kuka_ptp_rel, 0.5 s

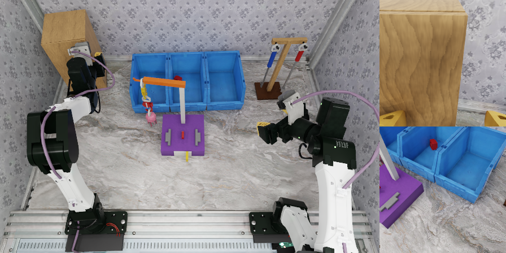R joints -12 49 55 -46 -40 -29, 257 -250 277, 70 50 -50, 59 -81 1, 93. L joints 4 107 65 34 -5 -2, 552 368 221, 97 18 -15, 18 -98 1, 55. Camera -153 -5 943, 49 0 -87, 0 -100 0

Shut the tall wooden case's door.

R: GRIP(93.7)
L: PTP_REL {A1 0.02, A2 0.06, A3 0.00, A4 0.07, A5 0.03, A6 0.01}
L: GRIP(53.8)
